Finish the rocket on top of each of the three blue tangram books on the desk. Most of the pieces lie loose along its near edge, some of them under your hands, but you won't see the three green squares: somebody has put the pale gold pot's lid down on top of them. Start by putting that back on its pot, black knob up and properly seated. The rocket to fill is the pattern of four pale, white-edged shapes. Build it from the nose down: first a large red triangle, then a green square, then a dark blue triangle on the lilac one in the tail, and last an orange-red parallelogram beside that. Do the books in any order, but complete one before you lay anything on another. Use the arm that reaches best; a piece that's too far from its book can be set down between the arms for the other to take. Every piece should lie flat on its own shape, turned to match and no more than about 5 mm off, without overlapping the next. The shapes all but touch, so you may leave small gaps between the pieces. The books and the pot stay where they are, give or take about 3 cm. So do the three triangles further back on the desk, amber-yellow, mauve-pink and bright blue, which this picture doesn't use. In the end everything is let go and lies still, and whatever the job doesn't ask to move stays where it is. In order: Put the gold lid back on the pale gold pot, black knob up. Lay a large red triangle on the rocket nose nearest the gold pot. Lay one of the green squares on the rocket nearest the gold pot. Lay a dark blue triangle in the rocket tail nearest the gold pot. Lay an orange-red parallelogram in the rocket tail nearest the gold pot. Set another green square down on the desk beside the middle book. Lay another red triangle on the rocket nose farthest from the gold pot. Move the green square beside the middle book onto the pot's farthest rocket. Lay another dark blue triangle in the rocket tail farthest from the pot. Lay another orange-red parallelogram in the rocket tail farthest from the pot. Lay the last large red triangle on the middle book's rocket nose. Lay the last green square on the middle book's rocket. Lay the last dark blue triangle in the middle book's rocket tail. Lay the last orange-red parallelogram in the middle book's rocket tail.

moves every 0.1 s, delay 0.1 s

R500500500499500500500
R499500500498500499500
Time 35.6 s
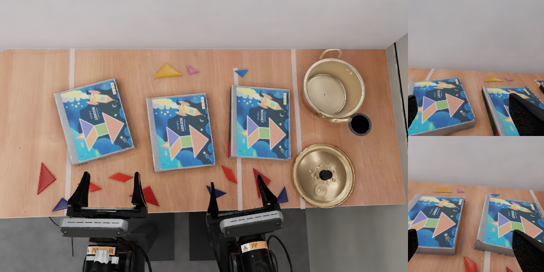C578 R531683259485534593599499516100 L463675261503520598600490499100

R499499503493499497500
R499497505488498494500
R509495513482502492485
R519496520477506491485
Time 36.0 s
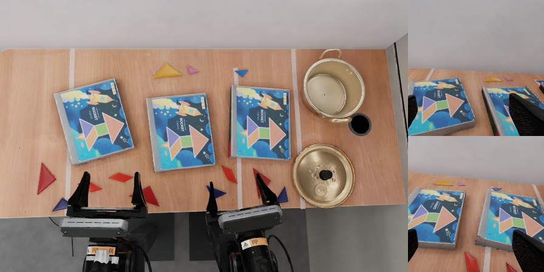C578 R531683260486546588599498517093 L463675261503520598600490499100

R543501526474516492480
R562505528472522493487
R579512523472526498481
R587517517472528503487
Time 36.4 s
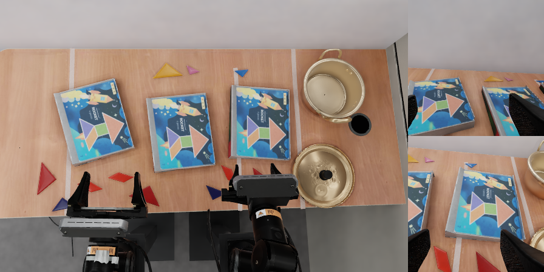C578 R548684268509572569600492495067 L463675261503520598600490499100

R594526503474527507486
R597531492476528511491
R587532479482524511495
R574530473486522512500
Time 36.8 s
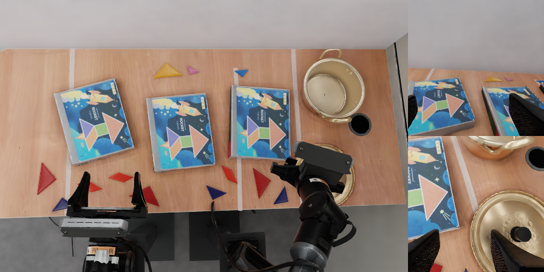C578 R580694267518590540593497464053 L463675261503520598600490499100

R547519478492514507500
R526511486496508505500
R511504493498502502500
R505502496
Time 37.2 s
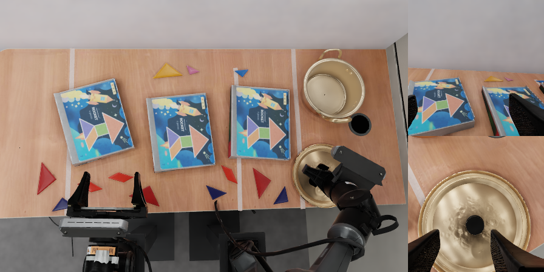C578 R591699262517593532588500452053 L463675261503520598600490499100

R502501499
hold
hold
R502502500
R502503501
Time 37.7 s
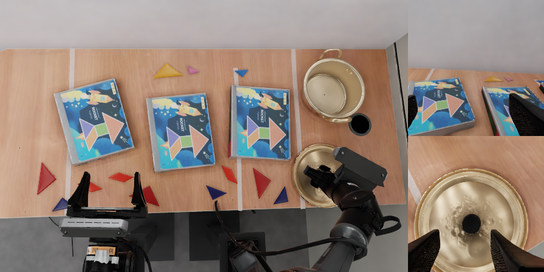C578 R592699261517593531588500452053 L463675261503520598600490499100

R504509504
R507514506
R510517509
R511517510
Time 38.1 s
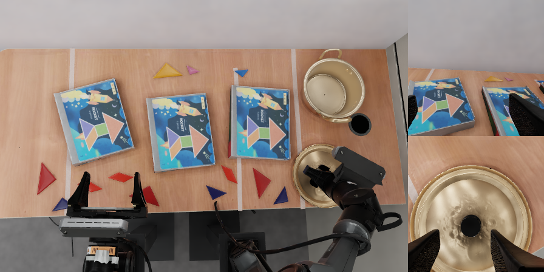C578 R593703262515594530588502453053 L463675261503520598600490499100

R509512508502501498493
R506508507502501498493
R503504505501500498461
R502502503501500499464
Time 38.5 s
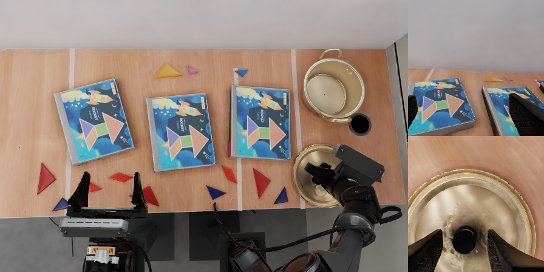C578 R595707264515594531588502452039 L463675261503520598600490499100

R501501502500500499478
R501501502500500499488
R500501501500500499488
R501501501500500499488
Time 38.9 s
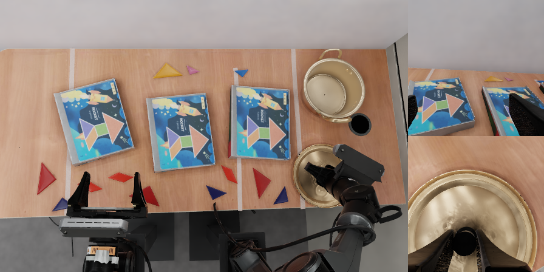C578 R595707264515594531588502452023 L463675261503520598600490499100

R501497501
R501494501
R501480501
R501465501
R500449501
R499441500
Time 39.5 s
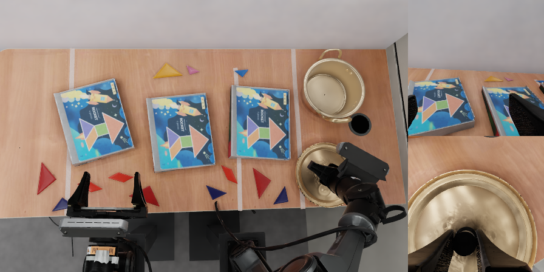C578 R596699265516594531588501452023 L463675261503520598600490499100

R498441499
R498442498
R497455498
R497466497
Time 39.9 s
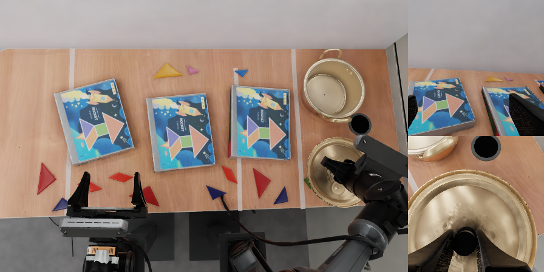C578 R596682265516594531588501452023 L463675261503520598600490499100

R498480502
R498488507
R500492523
R502495536
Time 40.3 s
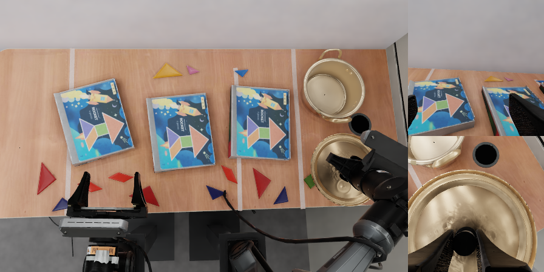C578 R596678268516594531588501452023 L463675261503520598600490499100

R504496553
R506496564
R508495572
R508495575502502498490
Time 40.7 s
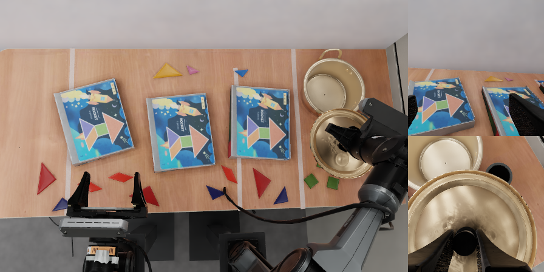C578 R597679288515594530588501453023 L463675261503520598600490499100

R508495573501503499490
R506495569
R505495556
R504495545
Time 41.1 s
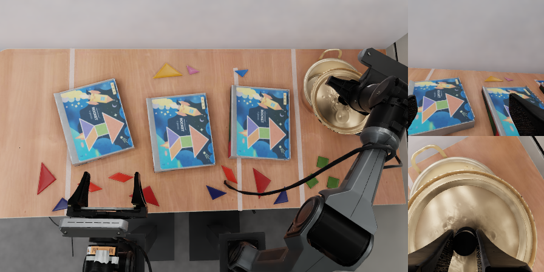C578 R599680313516594530588501452023 L463675261503520598600490499100

R503499526
R502504514
R501510504
R502514501
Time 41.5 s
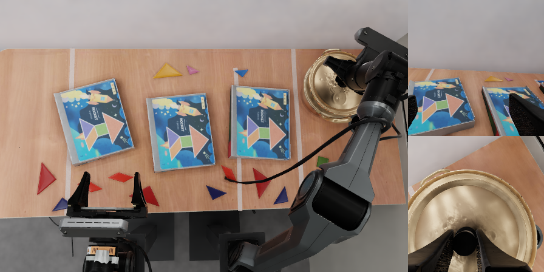C578 R599684320515595529587501451023 L463675261503520598600490499100

R502510500
R502506500
R502499501
R502495501502500498490
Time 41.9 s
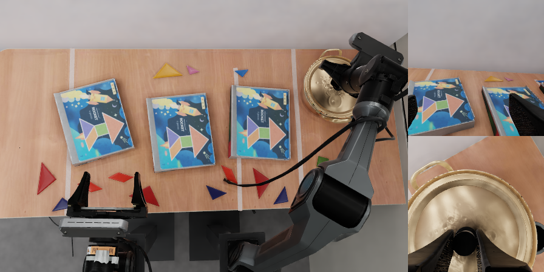C578 R599688320515595528587501451023 L463675261503520598600490499100

R502494501
R502494501
R502494500
R502494500
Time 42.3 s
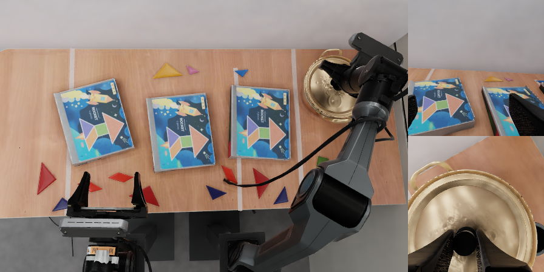C578 R600688320515595529587501451023 L463675261503520598600490499100

R502494500
R501494500
R501494500
R500495500
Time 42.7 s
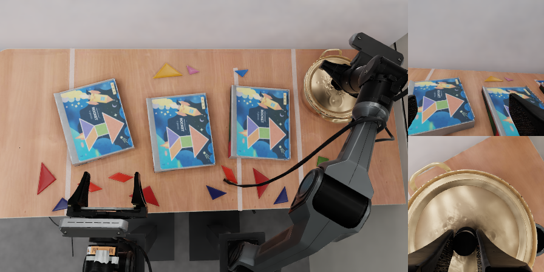C578 R600688320516594529587500451023 L463675261503520598600490499100

R500498500
hold
hold
hold
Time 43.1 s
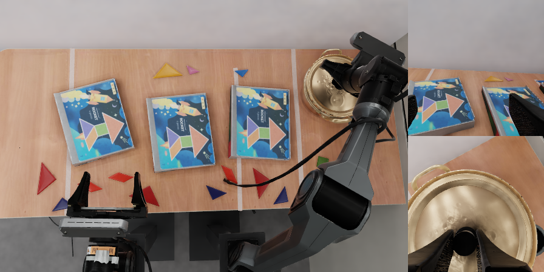C578 R600687320516594530587500451023 L463675261503520598600490499100

R500502500
R499503501
R500506501
R500508501
R499507501
R499508501
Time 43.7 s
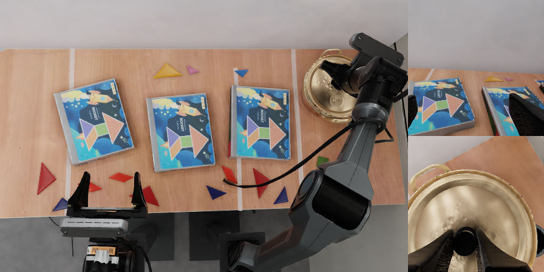C578 R600688320517594530587500451023 L463675261503520598600490499100

R499509501
R500508500
R500509500
R500511501
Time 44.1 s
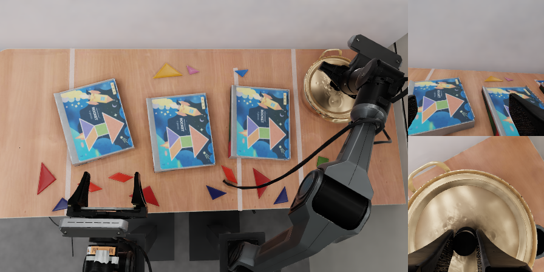C578 R600690320517594530587500451023 L463675261503520598600490499100

R499509501
R499510501
R499512501
R499511500
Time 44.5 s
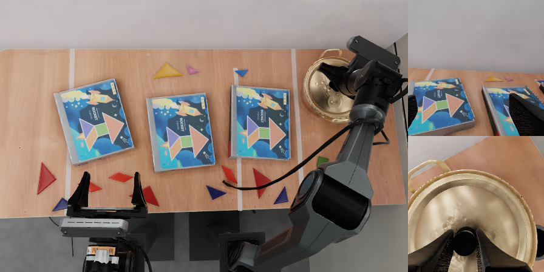C578 R600691320517594531587500451023 L463675261503520598600490499100

R500512500
R499515500
R500500500500500500490
hold
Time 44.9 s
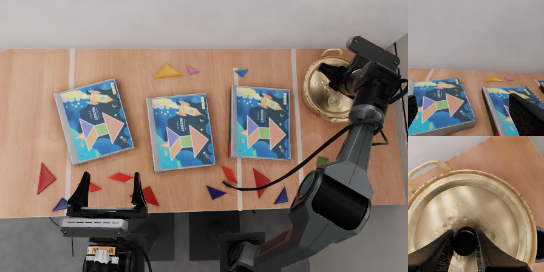C578 R600691320518593532587500451023 L463675261503520598600490499100

hold
R500502500
R500502500500500500518
R500502500500500500518
R500502500499500500512
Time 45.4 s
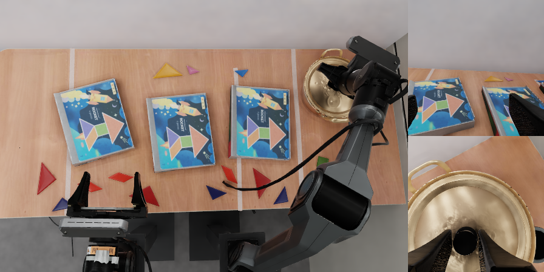C578 R600691320518593532587500451033 L463675261503520598600490499100

hold
hold
hold
hold
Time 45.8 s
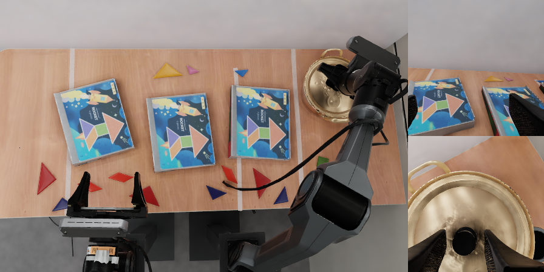C578 R601691320518593532587500451039 L463675261503520598600490499100

hold
R499502499
R499502499
R499502499
R499502499
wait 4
R499494497
R497487495
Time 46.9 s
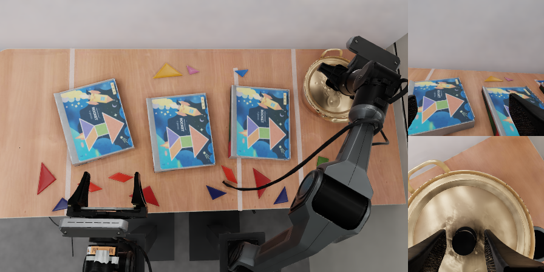C578 R600691320518593531587500451039 L463675261503520598600490499100

R498483495
R498479497
R493480491500498499500
R488482484498496500500
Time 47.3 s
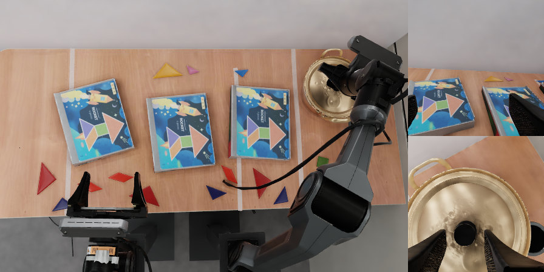C578 R599687318517594530587500451039 L463675261503520598600490499100

R474488465494491500505
R462494449490486501505
R451498435487481501507
R447499430486479501505
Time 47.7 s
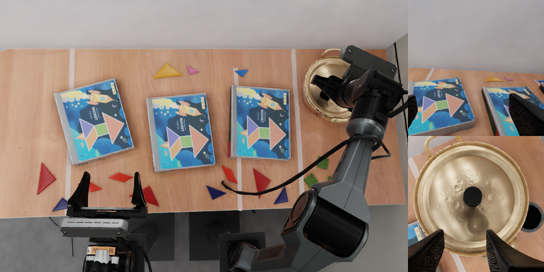C578 R589684304513596523592497461046 L463675261503520598600490499100

R445506427486477502507
R445513426486476503505
R446527425486474504507
R446537426486474504505
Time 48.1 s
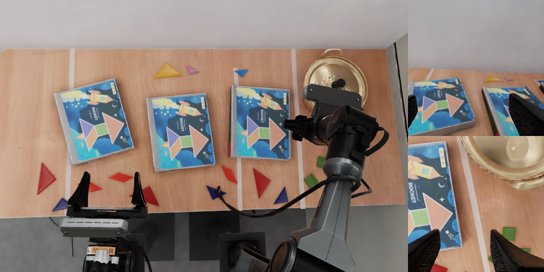C578 R571687280506599510599496487055 L463675261503520598600490499100

R453545436489476504505
R460548448492478504500
R476541469497484502500
R486534484500490501500
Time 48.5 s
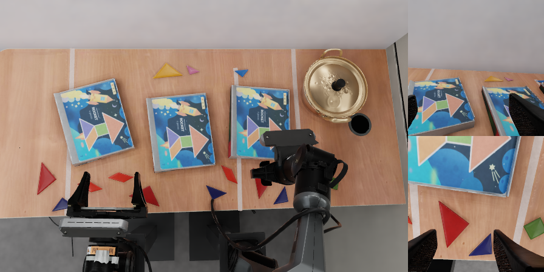C578 R557702260500600496599501512059 L463675261503520598600490499100

R494522496502495501500
R497514501502498500500
R498508501
R498505501
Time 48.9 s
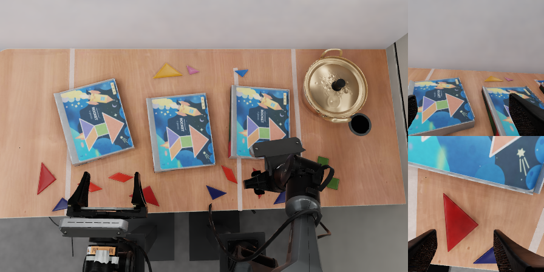C578 R556707259500600498599500516059 L463675261503520598600490499100

R498504500
R498504499
R498503499
R499503499
R499503499
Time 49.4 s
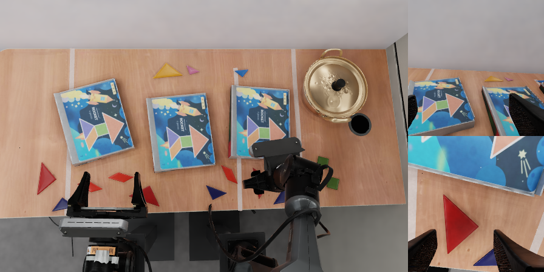C578 R556707259500600498599500516059 L463675261503520598600490499100

R499502500
hold
hold
hold
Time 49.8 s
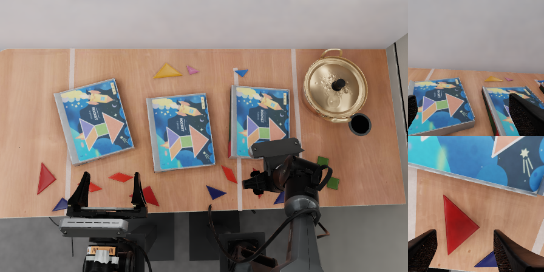C578 R555708259500600498599500516059 L463675261503520598600490499100

R499503500
R497505500500499501500
R497507500
R497507501500498500500
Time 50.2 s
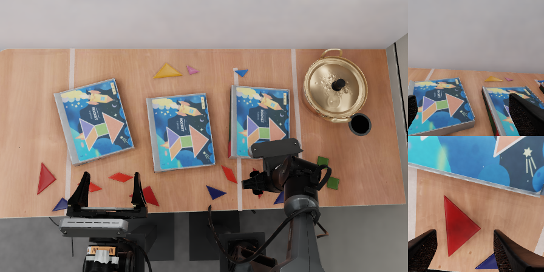C578 R555709259499600498599501516059 L463675261503520598600490499100

R498508501
R498508501
R499507500
R500506500
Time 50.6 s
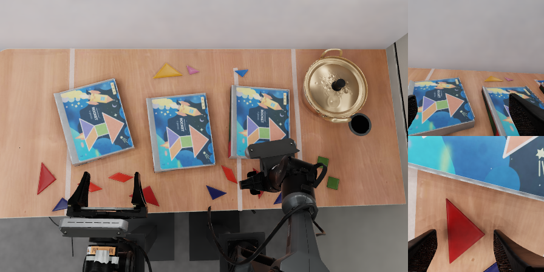C578 R554712259499600498598501517059 L463675261503520598600490499100

R501505500
R501505500
R501505500
R501505500
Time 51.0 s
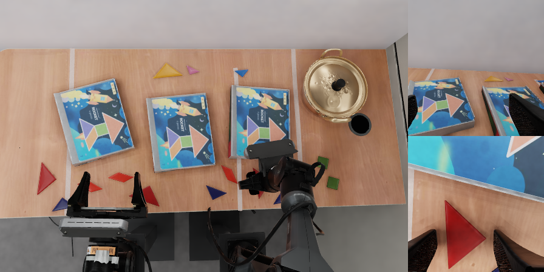C578 R554713259499600498598501517059 L463675261503520598600490499100

R500500500
hold
R500500500
hold
hold
R500501500
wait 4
R500501499500500500474
R500501500500500500474
R500501499500500500486
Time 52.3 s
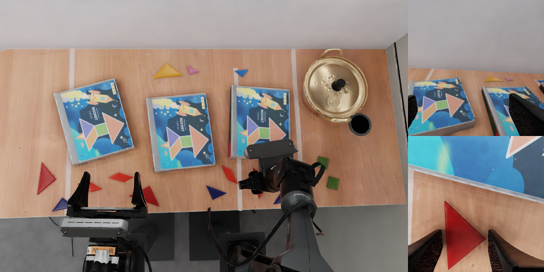C578 R554713259499600499598501517040 L463675261503520598600490499100

R500501499499500500493
R500501499499500500494
R500501499499500500494
R500496499499500500504
R500490499
R500475500
R501460502
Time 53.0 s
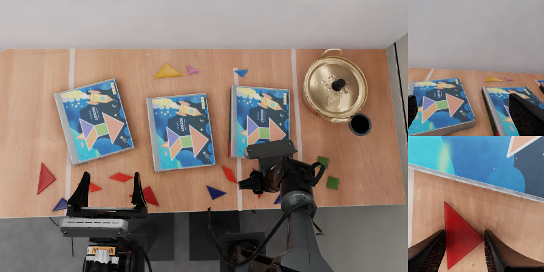C578 R554712259499600497598502518040 L463675261503520598600490499100

R505459515501503500500
R509467526501505500500
R516480547500509499500
R521489561499511499500
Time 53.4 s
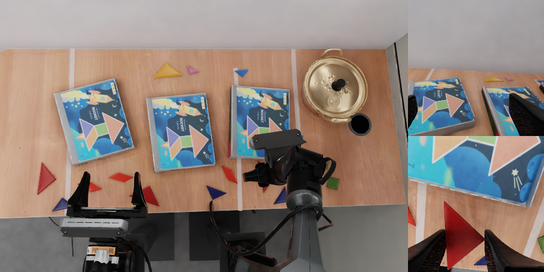C578 R556702267499600498599501514040 L463675261503520598600490499100

R522494566499513499500
R522495564499512499500
R516498545499509499500
R511500527499505499500
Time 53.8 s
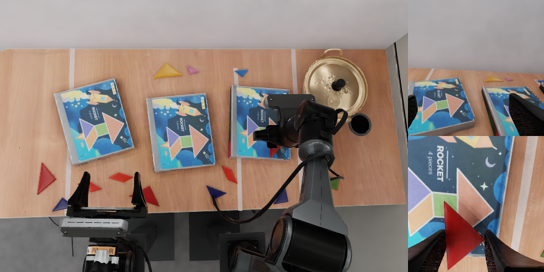C578 R563703288499600497600501500040 L463675261503520598600490499100

R506501511
R504501504499501499490
R503498502500501499504
R503495502
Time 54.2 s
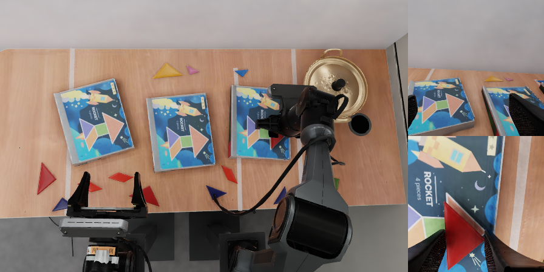C578 R563705290498600495600502498040 L463675261503520598600490499100

R503494502
R503494502
R503494502
R503494502
R502494502
R502495502
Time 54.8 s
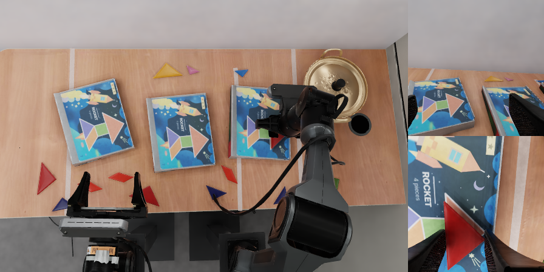C578 R564705290499600495600501498040 L463675261503520598600490499100

R501495501
R500496500
R500498500
hold
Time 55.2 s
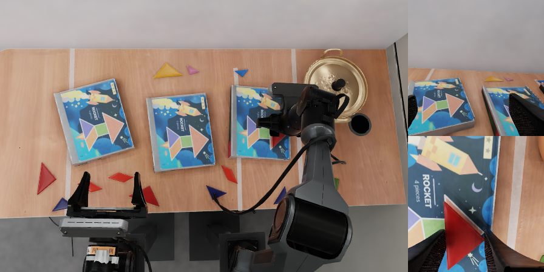C578 R564704291499600496600501498040 L463675261503520598600490499100

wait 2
R500502500
R500504500
R500507500
R500511500500499500500
R500512499
R500512499
R500510499
R499509499
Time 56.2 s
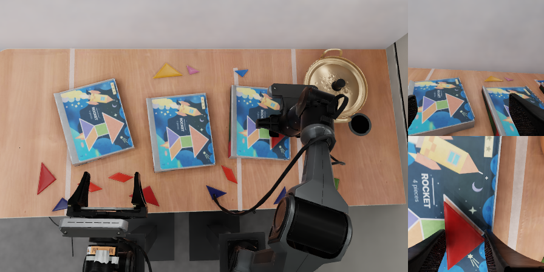C578 R564705291499600496600501498040 L463675261503520598600490499100

R499508500
R500508500
R500507500
R500507500
R500506499
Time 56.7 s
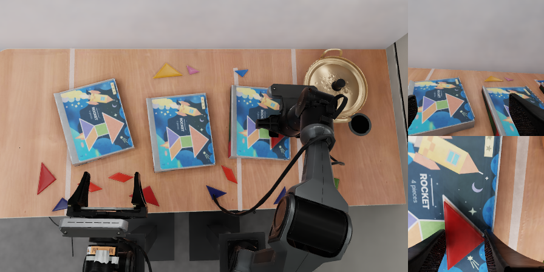C578 R564706291499600496600501498040 L463675261503520598600490499100

R500504499
hold
hold
hold
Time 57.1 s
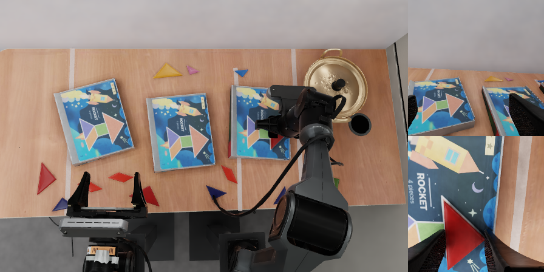C578 R564707290499600496600501498040 L463675261503520598600490499100

hold
R500500500500500500514
R500500500500500500508
hold
hold
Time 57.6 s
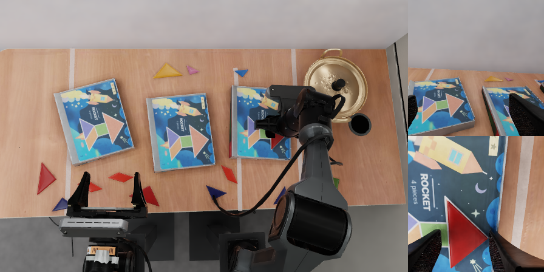C578 R564707290499600496600501498048 L463675261503520598600490499100

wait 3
R501496500
R501492500
R501487499
R502483500
R513482490500502500500
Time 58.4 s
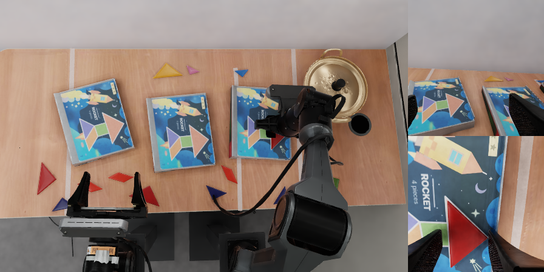C578 R564706291499600496600501499048 L463675261503520598600490499100

R525482481501503500500
R543487465501507500500
R554492453500509500500
R560495445500511500500
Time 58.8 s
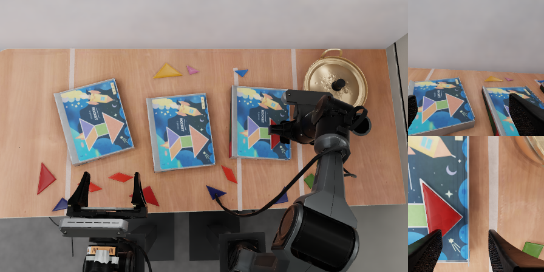C578 R576702282499600497600501492048 L463675261503520598600490499100

R562496445501512500500
R559500448501511499500
R557505452502510499500
R541514467502507499500
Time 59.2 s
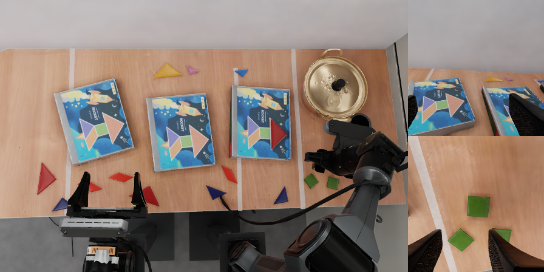C578 R596702264498600497598501478048 L463675261503520598600490499100

R526523479501504500500
R511522491
R504517497
R502508500
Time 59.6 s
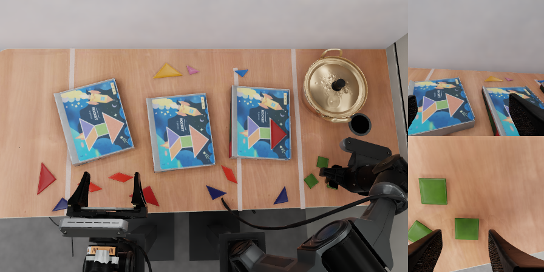C578 R602709258498600498597502475048 L463675261503520598600490499100

R501503501
hold
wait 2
R499503500
R498506499
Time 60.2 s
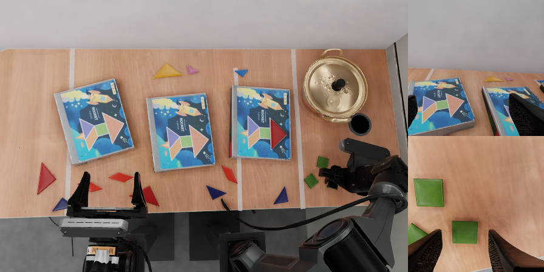C578 R602710259498600498597501475048 L463675261503520598600490499100

R498508499
R499508499500502500500
R499506499
R500505500
